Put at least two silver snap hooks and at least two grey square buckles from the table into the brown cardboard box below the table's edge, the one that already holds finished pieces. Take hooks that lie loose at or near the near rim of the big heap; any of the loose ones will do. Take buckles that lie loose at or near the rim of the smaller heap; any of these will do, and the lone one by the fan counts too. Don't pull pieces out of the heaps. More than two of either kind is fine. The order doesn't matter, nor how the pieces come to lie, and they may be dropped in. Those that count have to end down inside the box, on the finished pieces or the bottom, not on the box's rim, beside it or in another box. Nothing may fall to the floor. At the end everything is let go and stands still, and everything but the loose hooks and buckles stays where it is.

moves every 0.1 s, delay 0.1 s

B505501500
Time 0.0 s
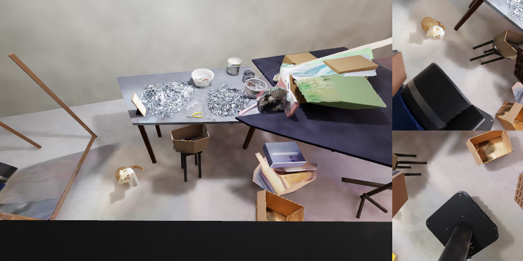C550 R629590304498596529570522432076 L371590305500584554580467551075 E500550

B510502500
B515502500
B518503500
B519503500
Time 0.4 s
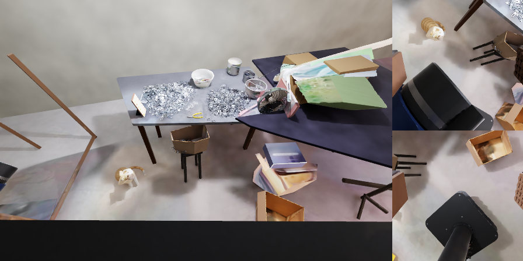C550 R629590306498596529570522432076 L371590306500584554580467551075 E500550

B519504500
B519504500
B519504500
B519503500
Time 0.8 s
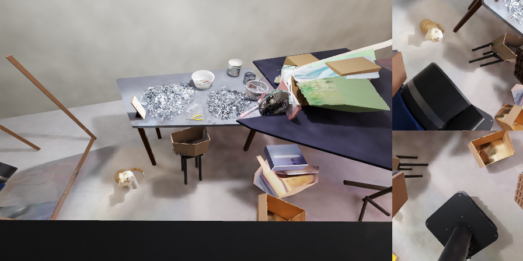C550 R626585308498596529570522432076 L368585310501584554580467550075 E500550

B519503500
B518503500
B518504500
B518504500
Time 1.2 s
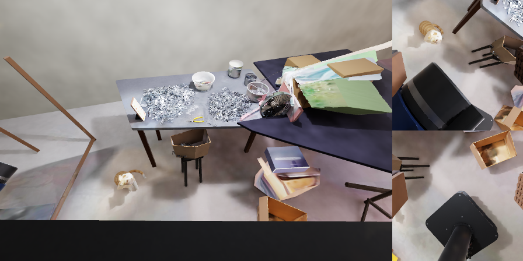C551 R629591311498596529571522433076 L371591309500584554579467551075 E500550

B519504500
B519503500
B519503500
B519503500
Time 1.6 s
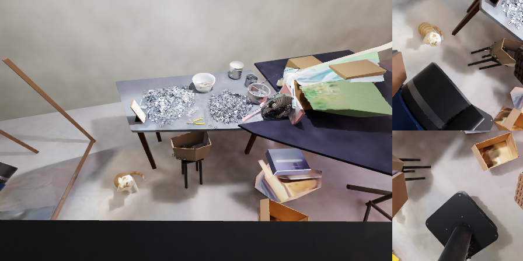C550 R628584309498596529570522432076 L370584310500584554580467551075 E500550

B519504500
B519504500
B519504500
B519504500
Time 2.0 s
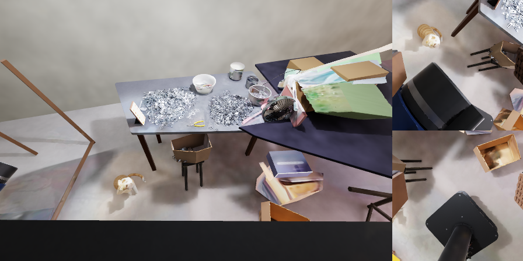C551 R626583309498596529570522432076 L368583311501584554580467550075 E500550

B519503500
B519503500
B518503500
B518504500
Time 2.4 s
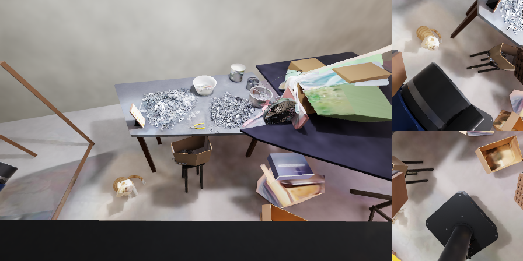C552 R627587305498596529570522432076 L369587306501584554580467550075 E500550

B518504500
B519504500
B519503500
B519503500
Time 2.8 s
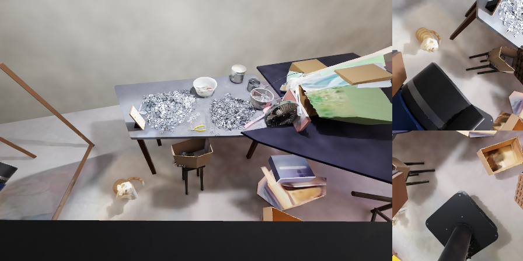C550 R625581306498596529570522433076 L367581306500584554580467551075 E500550

B519503500
B519504500
B519504500
B519504500
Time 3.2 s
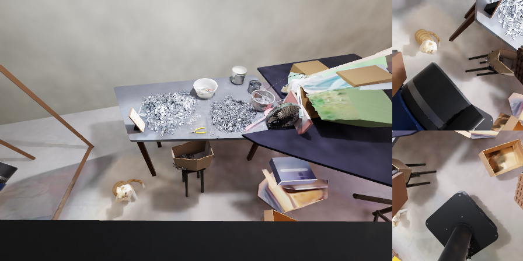C551 R628589307498596529570522432076 L370589308501584554580467550075 E500550

B519504500
B519503500
B519503500
B519503500
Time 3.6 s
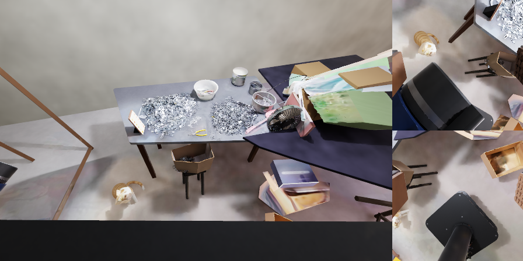C551 R628583306498596529571522433076 L370583306500584554580467551075 E500550

B518504500
B518504500
B518504500
B519503500
